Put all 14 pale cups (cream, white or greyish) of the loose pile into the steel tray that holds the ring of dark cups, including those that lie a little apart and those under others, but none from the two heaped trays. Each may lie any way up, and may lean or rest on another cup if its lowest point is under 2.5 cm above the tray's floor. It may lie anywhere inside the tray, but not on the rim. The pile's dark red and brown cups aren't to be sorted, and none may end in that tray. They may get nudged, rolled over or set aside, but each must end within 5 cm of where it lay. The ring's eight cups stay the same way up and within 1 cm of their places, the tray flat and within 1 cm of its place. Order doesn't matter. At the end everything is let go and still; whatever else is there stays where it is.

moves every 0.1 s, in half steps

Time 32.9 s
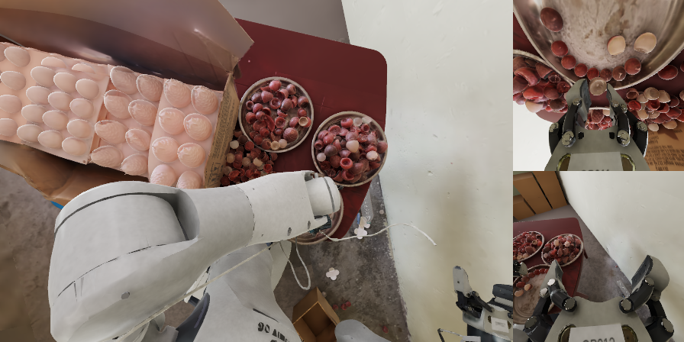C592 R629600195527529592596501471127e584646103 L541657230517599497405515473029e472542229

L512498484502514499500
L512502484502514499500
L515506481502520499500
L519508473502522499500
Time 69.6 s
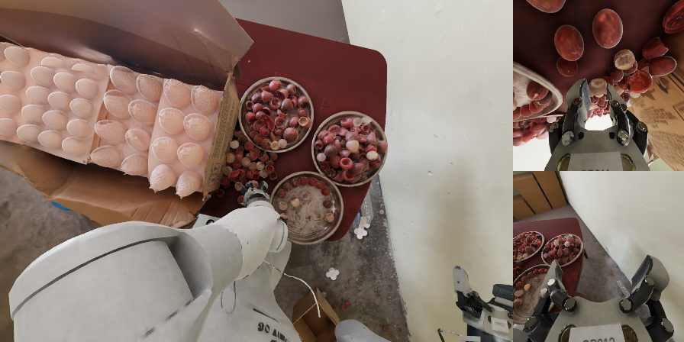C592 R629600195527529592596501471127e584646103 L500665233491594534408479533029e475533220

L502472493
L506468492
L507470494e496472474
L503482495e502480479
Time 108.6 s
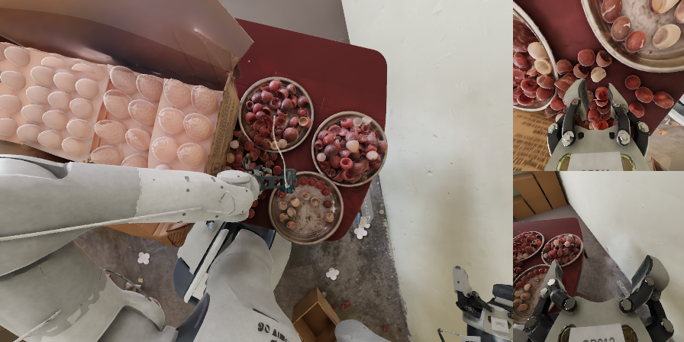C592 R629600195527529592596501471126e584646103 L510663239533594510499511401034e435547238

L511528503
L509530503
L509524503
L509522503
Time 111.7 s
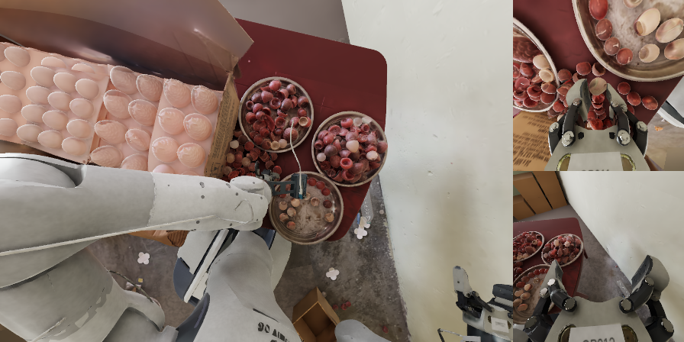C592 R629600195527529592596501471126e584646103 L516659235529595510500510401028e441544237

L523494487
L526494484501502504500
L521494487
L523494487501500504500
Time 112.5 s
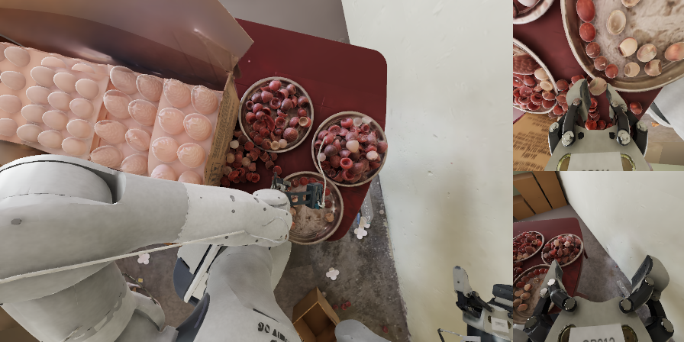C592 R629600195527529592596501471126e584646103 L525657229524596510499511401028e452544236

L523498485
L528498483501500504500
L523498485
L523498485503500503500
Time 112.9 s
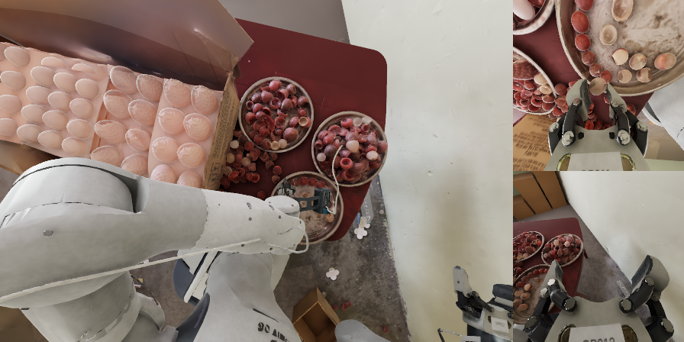C592 R629600195527529592596501471126e584646103 L529656225521597511499511401028e458544235

L523500485
L526500482501500504500
L523500485
L524500484501500502500
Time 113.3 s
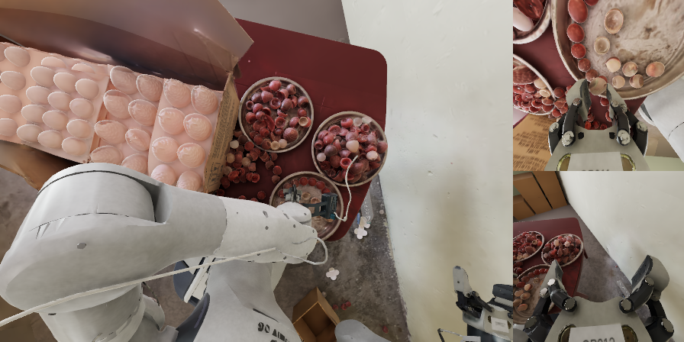C592 R629600195527529592596501471126e584646103 L533656222519597512499512401028e464544234

L524502484501500504500
L526502482
L523502485501500504500
L521504485
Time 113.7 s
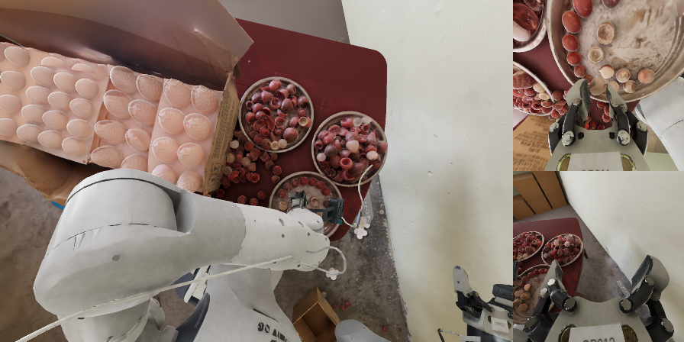C592 R629600195527529592596501471126e584646103 L537656219516598512499512401028e469545232

L524506484501500504500
L526506482
L524504484501500502500
L521508485501498504500
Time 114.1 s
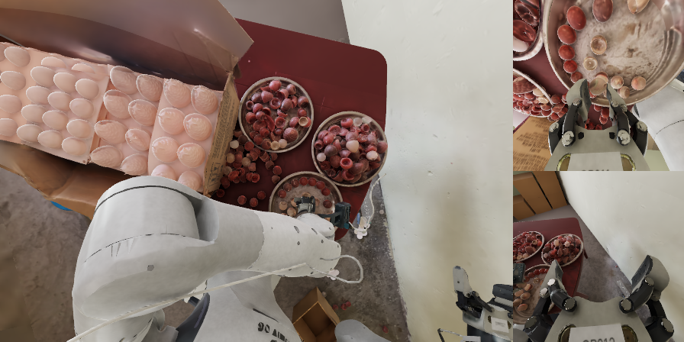C592 R629600195527529592596501471126e584646103 L542657215514598512499513401028e475547230

L521514485
L523516485501500504500
L519514486
L515518489
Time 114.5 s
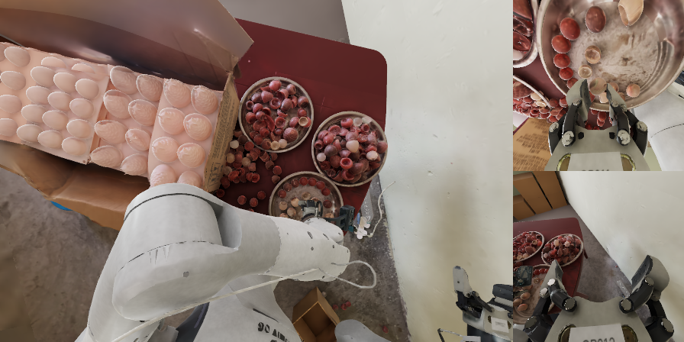C592 R629600195527529592596501471126e584646103 L545660213512598513498513401028e480549227

L512526492e525508486
L509528495e526508484
L506524498
L504524501
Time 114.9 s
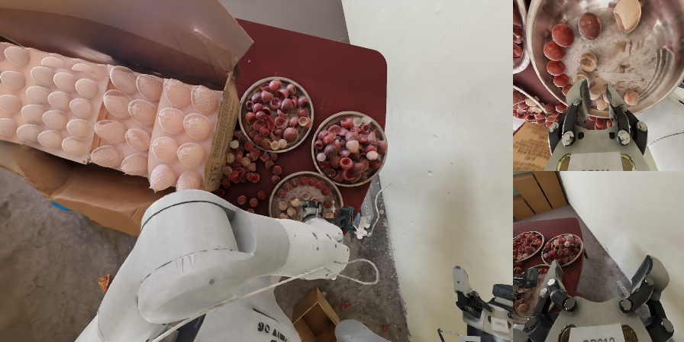C592 R629600195527529592596501471126e584646103 L547664211512598513498513401028e484550226

L502524499
L501518502
L501510502501500502514e512498490
L501504502501500502507e509494489
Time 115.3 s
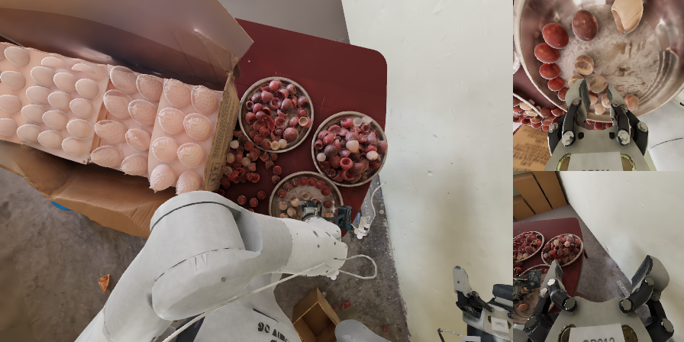C592 R629600195527529592596501471126e584646103 L547667211511599512499512401034e486552225

L501500504
hold
hold
hold
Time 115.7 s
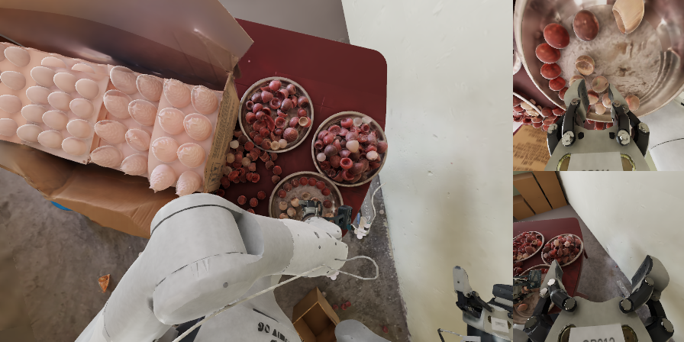C592 R629600195527529592596501471126e584646103 L547667211511599513498513401036e486551224

hold
L500488500
L500476500
L499470498
L499468496
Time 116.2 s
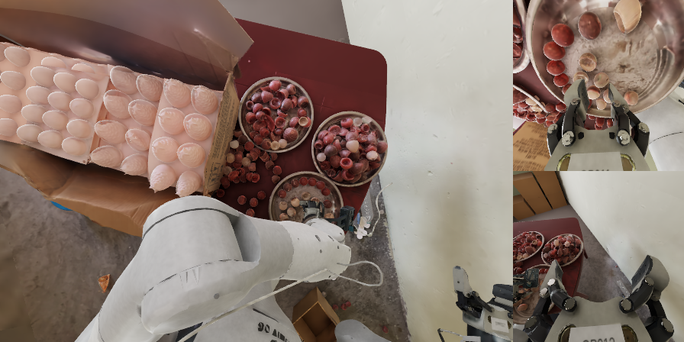C592 R629600195527529592596501471126e584646103 L547663211511599513499513401036e485549224

L499468496
L499470496
L499484498
L499494498
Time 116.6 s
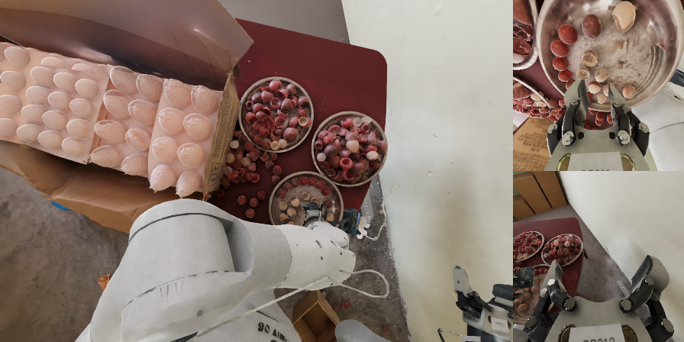C592 R629600195527529592596501471126e584646103 L547659211511599513499513401036e483546224

hold
hold
L483502526501486504500e491498505
L434506593506452513500e473492514
L368506665511412524500e451484525
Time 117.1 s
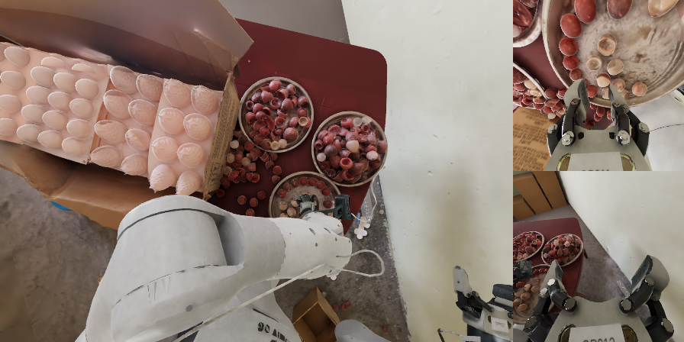C592 R629600195527529592596501471126e584646103 L541660217505599515512514402036e481545225

L314498692514386531500e434480530
L293490665512382534500e431482529
L313486613507396529500e438486523
L376488560503432518500e458490513
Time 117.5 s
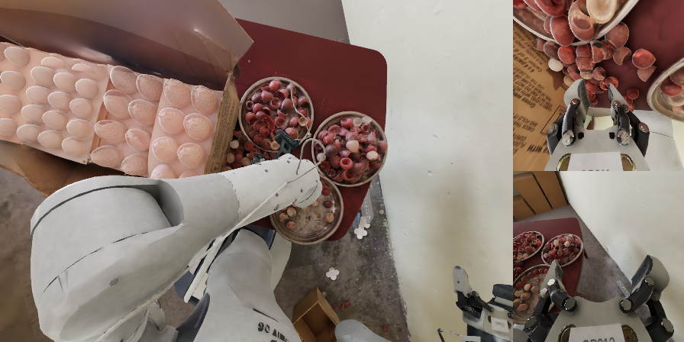C592 R629600195527529592596501471126e584646103 L501658249469595509577531444036e468542230

L447494526502472508500e483496505
L488498508
hold
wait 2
L496510501498504501493
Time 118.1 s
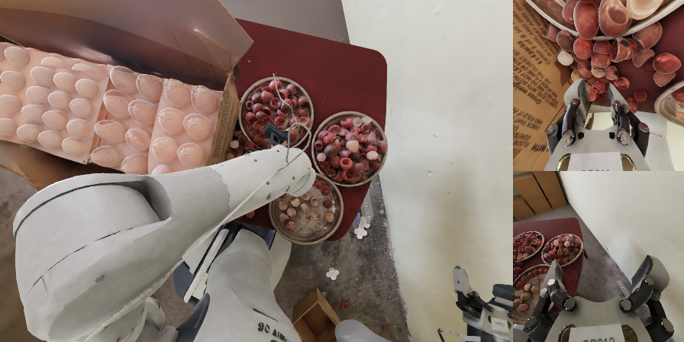C592 R629600195527529592596501471126e584646103 L498658251466594508580533450036e466541231

L494520502498508501493
L492524502496508501495
L492522500496508501500
L494518502498506501500
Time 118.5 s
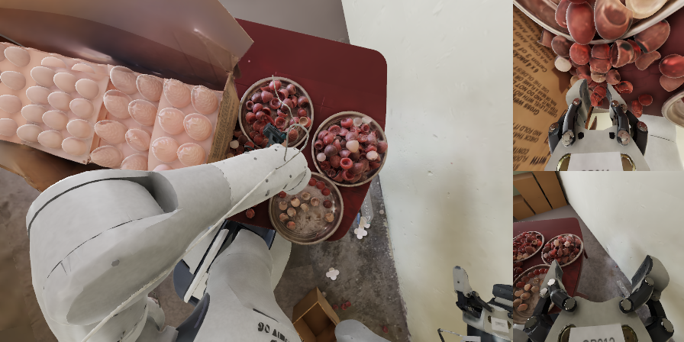C592 R629600195527529592596501471126e584646103 L496662252466594508577532445029e467543232

L496518501498506501500e513504496
L496514499498506501500e513502496
L494512502
L496512501498504501500
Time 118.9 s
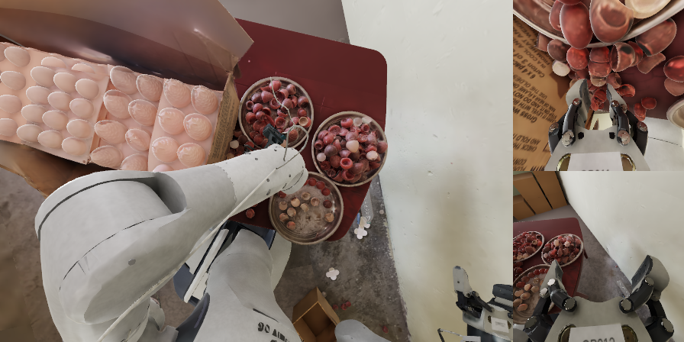C592 R629600195527529592596501471126e584646103 L496664252466594508575532442029e468544232

L496512499498506501500
L496512501
L496512499498504501500
L498512499496504501500
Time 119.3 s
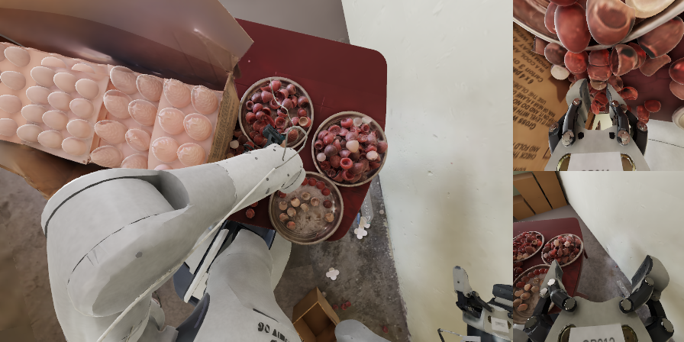C592 R629600195527529592596501471126e584646103 L495666253466594508574531440028e469545232

L498512499498504501500
L497514497498506501500
L497512497498506501500
L496514495
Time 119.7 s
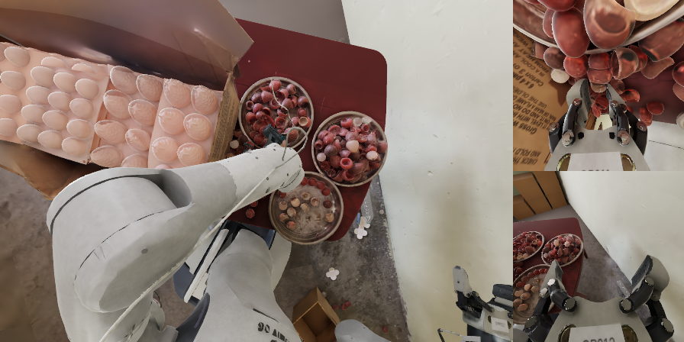C592 R629600195527529592596501471126e584646103 L494667253466594509572531438028e469546232

L496516495496504501500
L494518495496506501500
L494520493496506501500
L494518493
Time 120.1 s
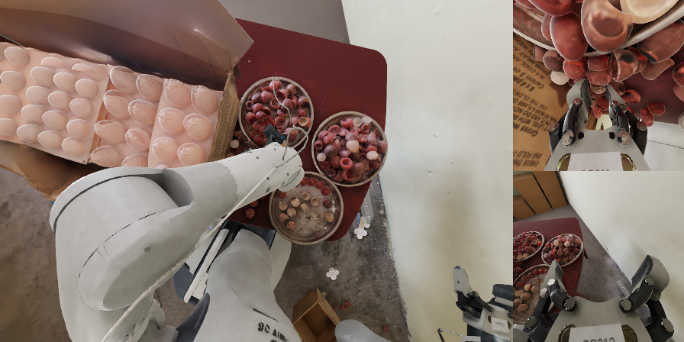C592 R629600195527529592596501471126e584646103 L495668254467594508571531436027e469546233

L493518492
L493518492
L493516492
L493516492
L493516492
L493516492
L493516492
L493516492
L493516492
L493516492
L493516492
L493516492
L495510491
L497504490
L497504490498502501494
L497504490498502501494
L497506490496502501494
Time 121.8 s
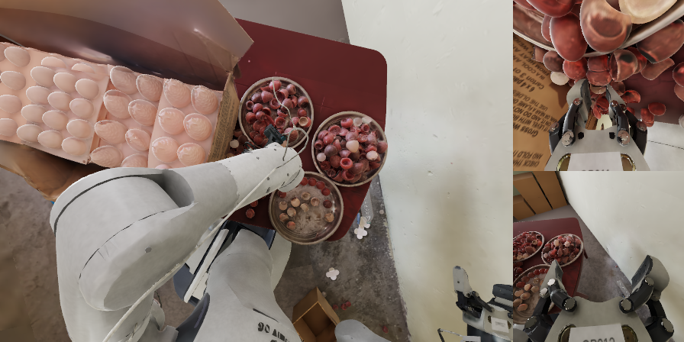C592 R629600195527529592596501471126e584646103 L495668254467594509570531436026e469546232

L497506490496500501504
L498506492
L500494492
L503482489
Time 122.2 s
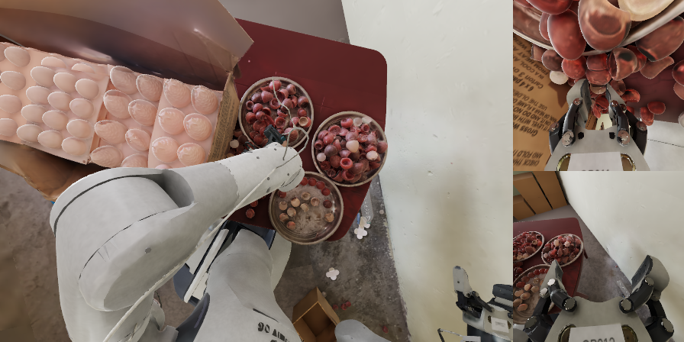C592 R629600195527529592596501471126e584646103 L495667253466594507570530436026e469546232

L505472490
L508470493
L507478496
L507480496
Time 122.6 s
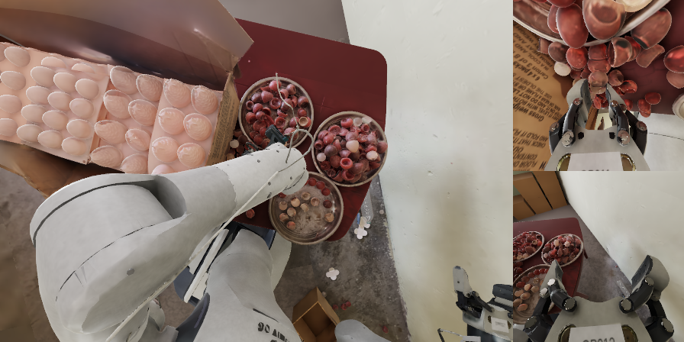C592 R629600195527529592596501471126e584646103 L495662252466594507570530436026e469542231

L507476494
L508470493
L510470493
L511470495
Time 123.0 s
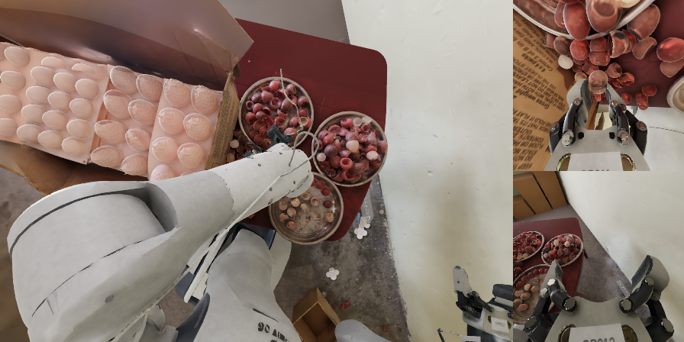C592 R629600195527529592596501471126e584646103 L497657251466594507570530436026e468540229

L507476496
L505488496
L503498495
hold
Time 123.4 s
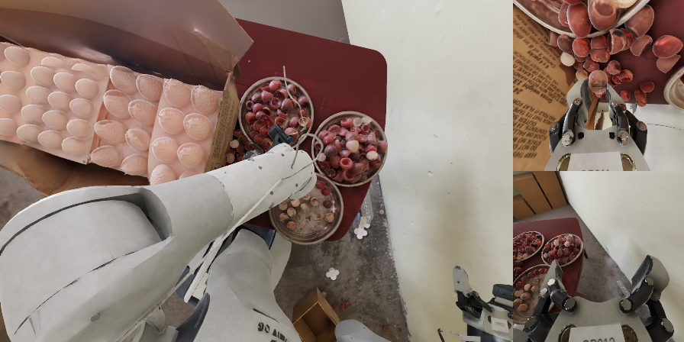C592 R629600195527529592596501471126e584646103 L497654251466594507570530436026e468538228

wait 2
L509498489499508498500
L518498482499514496500
L523496478499518496500
L520496482499514498500
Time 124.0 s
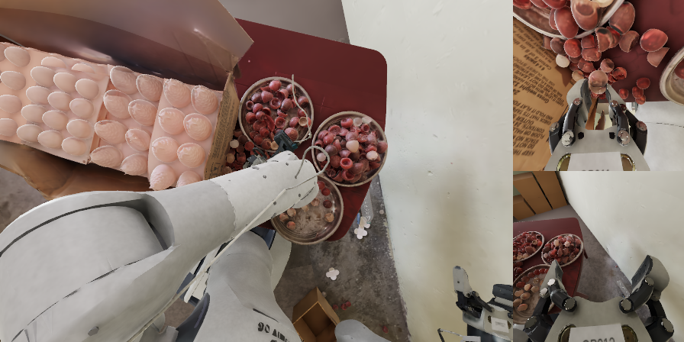C592 R629600195527529592596501471126e584646103 L500654248468594509566529430026e468537227

L519498480499514498500
L521498479499516496500
L522498477499518496500
L520498482499514496500
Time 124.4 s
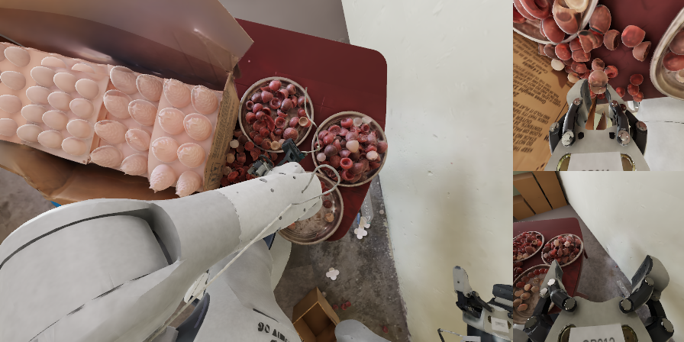C592 R629600195527529592596501471126e584646103 L504654243472595512558527423026e470536225

L519500480499514496500
L521500479499516496500
L522498477499518496500
L520498482499516496500
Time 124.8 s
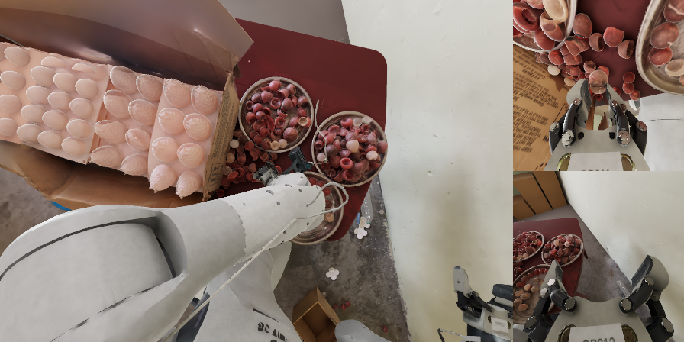C592 R629600195527529592596501471126e584646103 L508654239475596514550525417026e471535224

L519498480499514496500
L521500479499516496500
L522500477499516496500
L519500480499514498500
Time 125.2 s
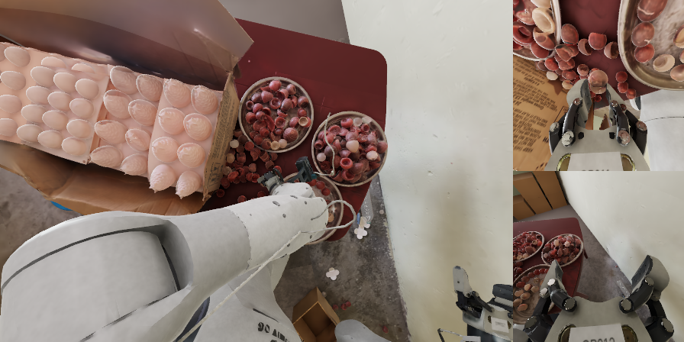C592 R629600195527529592596501471126e584646103 L511654236479597515544523413026e472534223

L519500480499516498500
L521500479499516496500
L520498477497516497500
L519498480499514496500
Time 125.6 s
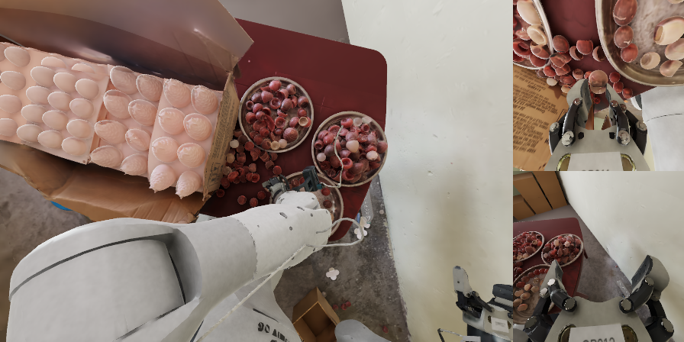C592 R629600195527529592596501471126e584646103 L516654231483597517534522408026e474534221

L519500480499514496500
L518500478499516496500
L520500477499518496500
L519500480499516498500
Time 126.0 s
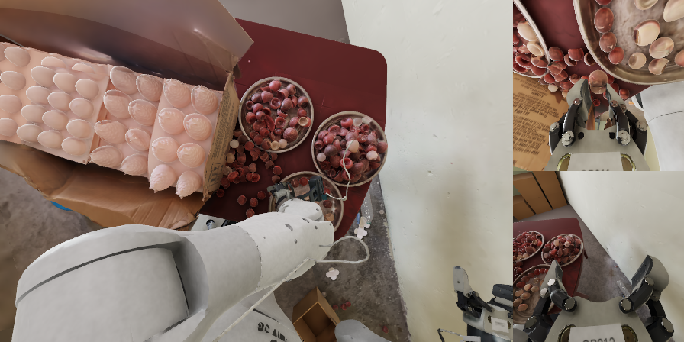C592 R629600195527529592596501471126e584646103 L519654227487598518524520405026e475533220

L519500480499514498500
L521500479499516496500
L522500477499516496500
L519500480499514496500
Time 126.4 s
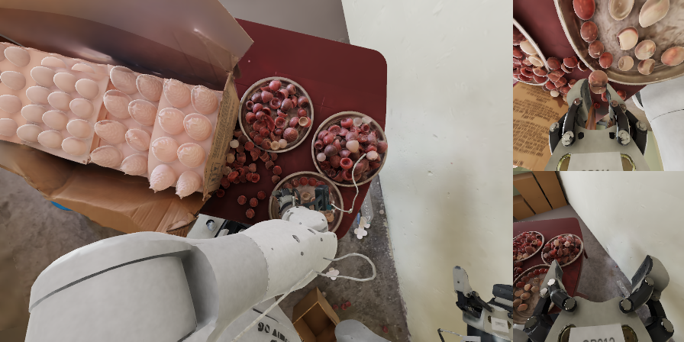C592 R629600195527529592596501471126e584646103 L523654223491598518515519403026e477533219

L519502480499514496500
L521502479497516497500
L522502475497518497500
L519502480499514496500
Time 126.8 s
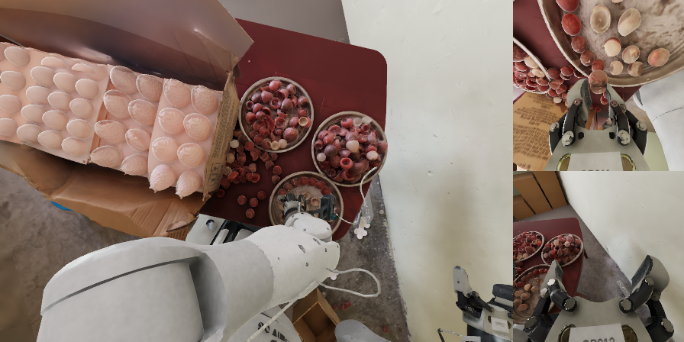C592 R629600195527529592596501471126e584646103 L527654219495598518505518402026e478533218

L518502478499514498500
L518502478499516498500
L522502477499516496500
L519502480499514496500
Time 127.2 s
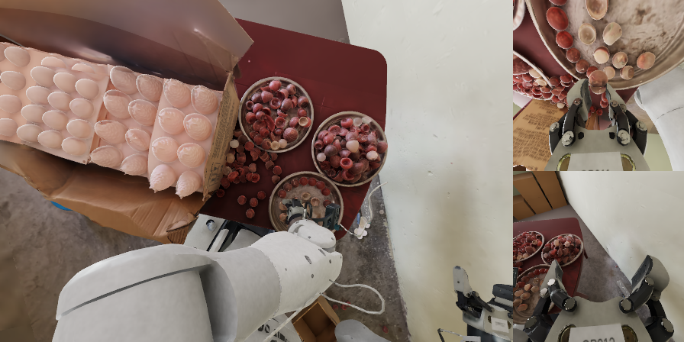C592 R629600195527529592596501471126e584646103 L531655215499598518496518402026e480534216

L518504478497514497500
L518504478497516497500
L520504477499516496500
L519504480499514496500
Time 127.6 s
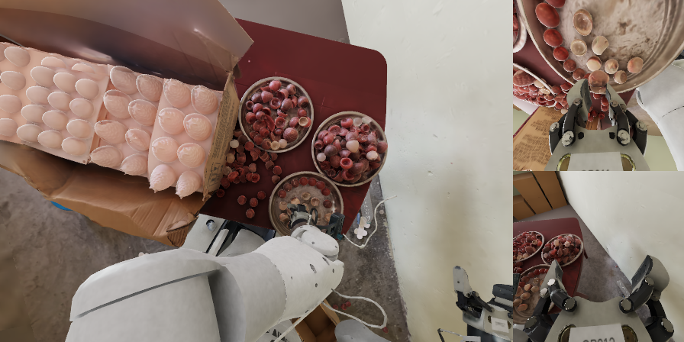C592 R629600195527529592596501471126e584646103 L534655211503599516486517402026e482534215

L518506478499514498500
L520506477499516498500
L522506477499518496500
L520506482497514497500
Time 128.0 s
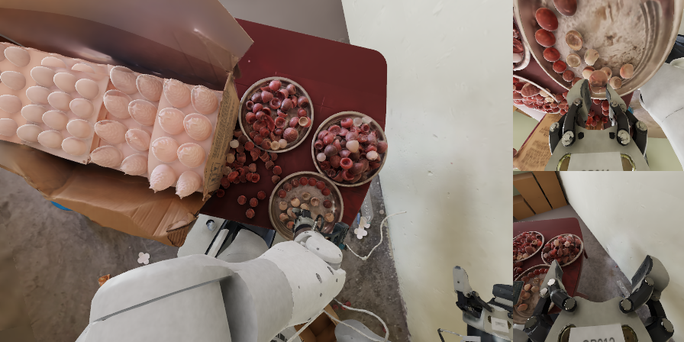C592 R629600195527529592596501471126e584646103 L538656207507599515476517404026e484535214

L517510480497514497500
L519512480499514496500
L518514478499516496500
L517512480499514496500e507518510
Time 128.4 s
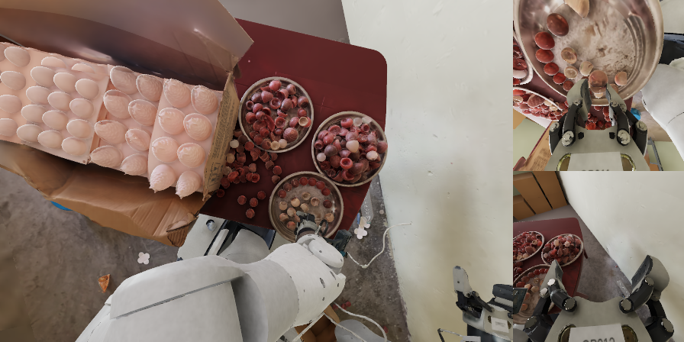C592 R629600195527529592596501471126e584646103 L542659203511598514466517407026e487537213

L514516485498508499500e508524514
L512522486
L511526488
L510524491
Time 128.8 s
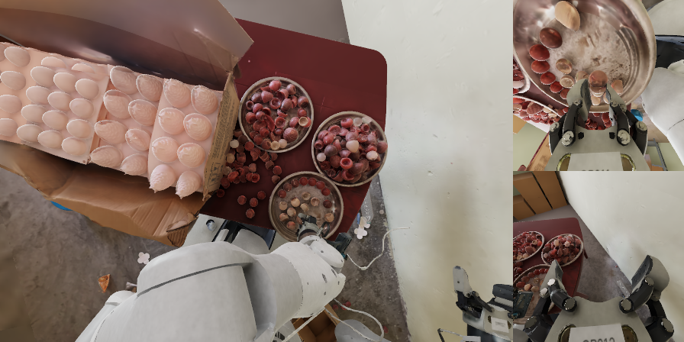C592 R629600195527529592596501471126e584646103 L544662201511599512464516408026e489541214

L505522496
L502522499e505528517
L501516502e500528521
L501508498500498500514
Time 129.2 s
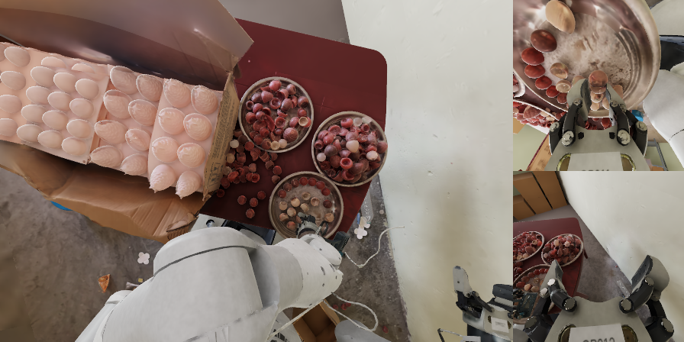C592 R629600195527529592596501471126e584646103 L544666200511599513464516408028e490545216

L504502499500498500507
hold
hold
hold
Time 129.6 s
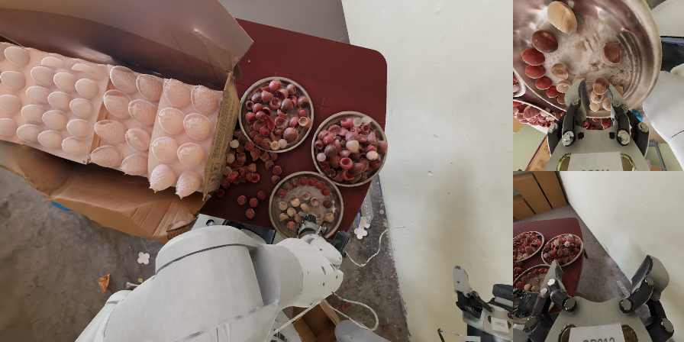C592 R629600195527529592596501471126e584646103 L544666200511599513465516408034e490546217

hold
hold
L499488498
L498476499
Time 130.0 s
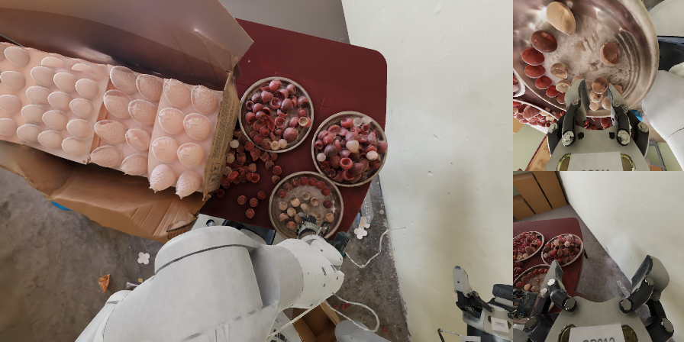C592 R629600195527529592596501471126e584646103 L544665200511599513465516408034e490545217

L500468500
L500468500
L499468498e480486510
L498470499e481490512
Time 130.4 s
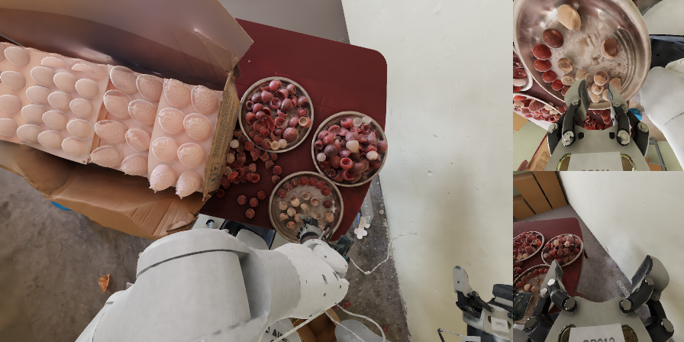C592 R629600195527529592596501471126e584646103 L544659199510599513465516408034e487542217

L500482500
L501494502
hold
hold
L508498493502512499500
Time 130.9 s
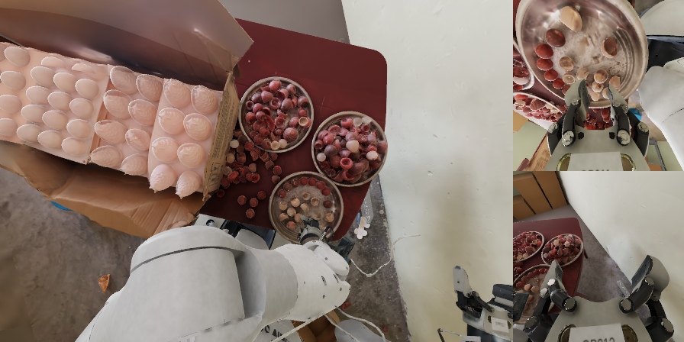C592 R629600195527529592596501471126e584646103 L544658199511599513463516408034e486541218

L514498485502520499500
L517498480500522500500
L515498487500516500500
L515498489502516499500
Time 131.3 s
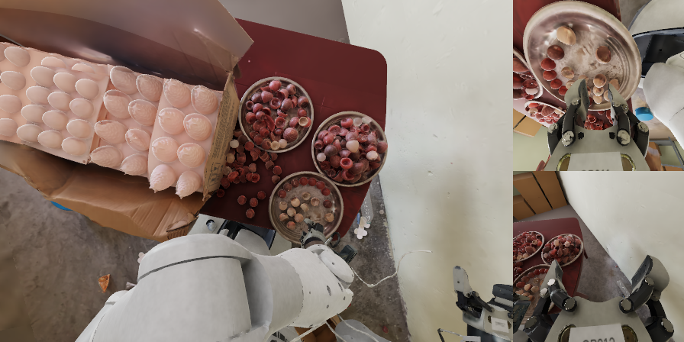C592 R629600195527529592596501471126e584646103 L547658196512599511451516414034e488541216

L515500489502518499500
L515500487500518500500e504512505
L514500490500518500500e503514510
L507502489498510501500
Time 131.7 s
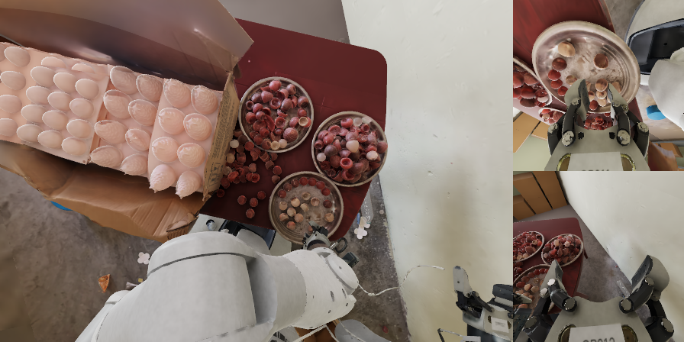C592 R629600195527529592596501471126e584646103 L549658194514599510441517421034e489543216

L507502494500510500500
L508504493500514500500
L508504491500516500500
L507504494500516500500
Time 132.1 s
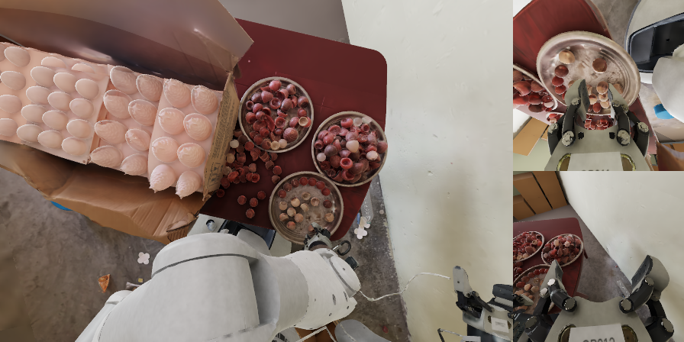C592 R629600195527529592596501471126e584646103 L550658193515599509433517427034e490543216

L507504494502514499500e501514510
L507504496502514499500e502518512
L506506492498516501500
L507506494498518501500
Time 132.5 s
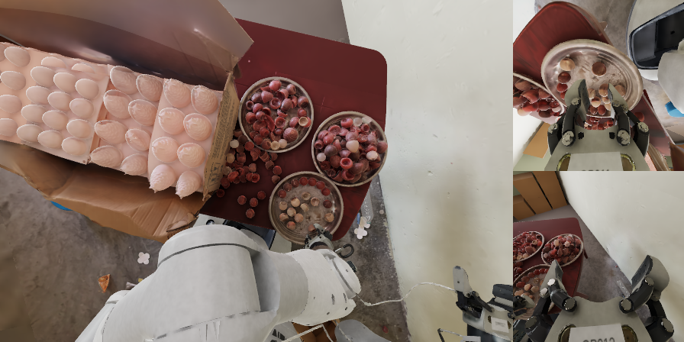C592 R629600195527529592596501471126e584646103 L551659192515598508426517435034e490545217

L507506496501518502500
L505510496502520501500
L504510499502522499500e501516510
L502512499501520502500e498518515
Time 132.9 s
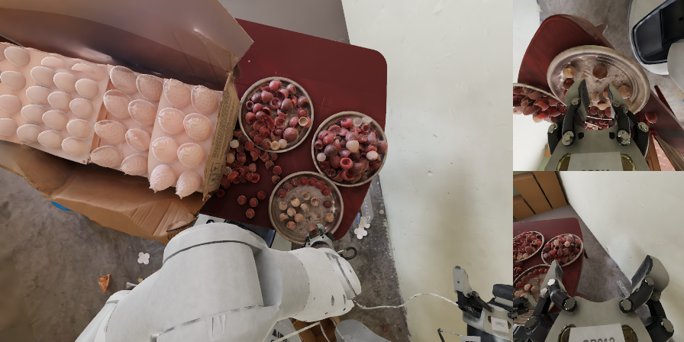C592 R629600195527529592596501471126e584646103 L553660191516598507416517449034e491547217

L501508496498514501500
L503504497498508501500
hold
hold
